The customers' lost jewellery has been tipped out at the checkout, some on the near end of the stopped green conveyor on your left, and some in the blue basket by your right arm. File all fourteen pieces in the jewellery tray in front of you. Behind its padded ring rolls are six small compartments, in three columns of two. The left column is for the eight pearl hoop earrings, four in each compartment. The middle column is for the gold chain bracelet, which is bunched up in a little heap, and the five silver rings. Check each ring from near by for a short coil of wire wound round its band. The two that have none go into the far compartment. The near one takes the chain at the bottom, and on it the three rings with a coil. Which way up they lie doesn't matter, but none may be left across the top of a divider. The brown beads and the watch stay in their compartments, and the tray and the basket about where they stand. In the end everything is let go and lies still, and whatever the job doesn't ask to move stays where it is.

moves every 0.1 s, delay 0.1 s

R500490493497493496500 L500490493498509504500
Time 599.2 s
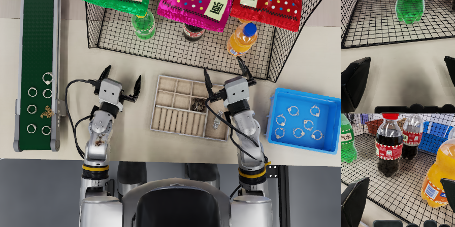C585 R534692300471523593594490531082e555693213 L471711298528532590595503469082e453694212

R499479486494485493500 L500479487495517507500
R502472475490473488500 L498471480492528512500
R504474468486466485500 L497470478490534514500
R508483464484462483500 L494473476489538515500
R509489463483461483500 L492476476488539515500
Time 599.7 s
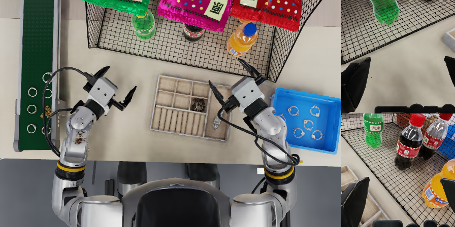C585 R534683291447542574574480565082e569684219 L470702291552548571575513436082e439685216

R515496465483461483500 L487479476488539515500
R518497468484461484500 L484481476488539516500
R525502471484461483500 L481482474488538516500
R532506474484461483500 L476482474488538516500
R548512479487468481500e508454509 L464481477489529517500
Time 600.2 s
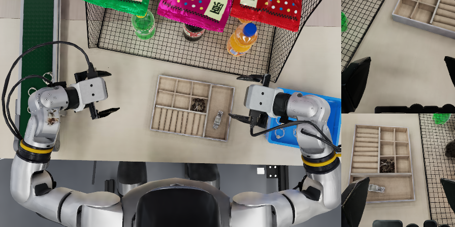C585 R540682275433572518514489598082e583663224 L465692280567572519518509402082e427665227

R560517481488475480500e506442505 L454480480491521519500e492442505
R570518484492491482500 L443480485493506518500
R574520487497503484500 L438482489495494516500
R574516490500510484500 L436490494497485515500
R573505498504509482500 L435492498500482516500
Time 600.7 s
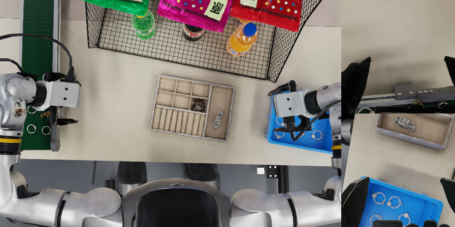C585 R564690268454588491488504599082e585647225 L446685273546589496494499400082e424645228

R564499500504508485500 L441496499500483513500
R558499498503507488500 L445496500501486512500
R546500495501507492500 L456498499501489509500
R536500494500506495500 L463500496500492506500
R522501494499505497500 L476499498500494503500
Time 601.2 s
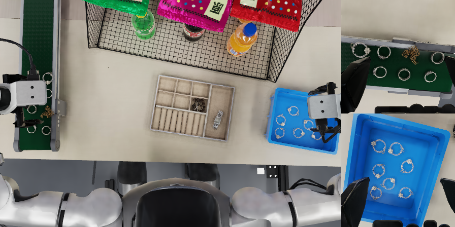C585 R590691268473596499496500600082e584643228 L423683272528596503513499401082e425638227

R514500495499504498500 L486497500501496501500
R508499497500503499500 L494499499500496500500
R505496501502503500500 L496497501502497500500
R504495502503503500500 L497495503503497500500
R504495503503503500500 L497494503503497500500
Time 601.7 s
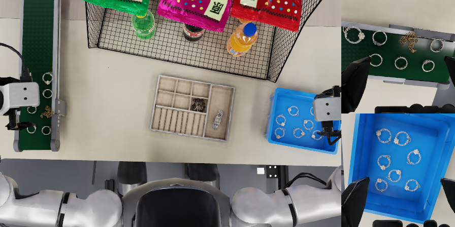C585 R594693266475597496497503600082e583643230 L419683271525597501515497401082e426637228

R503496503503502500500 L498495504503498500500
R502496503 L498496503
R501498502 L499497502
hold
hold
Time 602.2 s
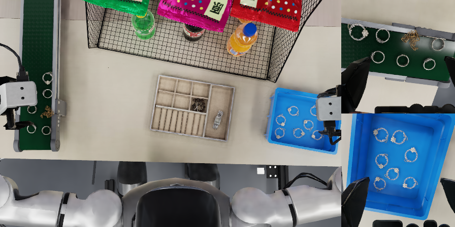C585 R594692267474597499499501600082e583643230 L418682271525597504517499401082e426637227

hold
hold
R493511505499510499460 L505506498500491500460
R486522510499520498460 L510511496500482500460
R484535509496530496471 L513516495499479499472
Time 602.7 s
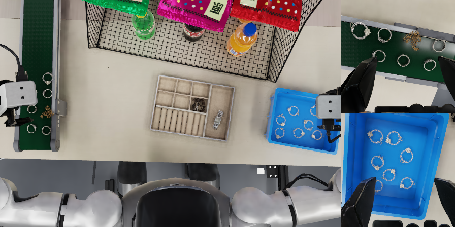C585 R593693269474597503506499600057e583642229 L418682271525597507524501403058e425636226

R486542508496535495490 L514519495498480499491
R493538503497526495500 L510520496498483499500
R497532499498514497500 L507520496498486500500
R499518500499505499500 L503514497498492500500
R500508500 L501508497498497500500
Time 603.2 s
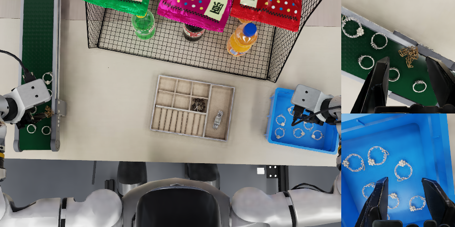C585 R589707271481598508541501591038e584642227 L423689270523596513548501412040e425635221

R502502500 L500504497
L500503497
L500503498
L500503498
L500503498
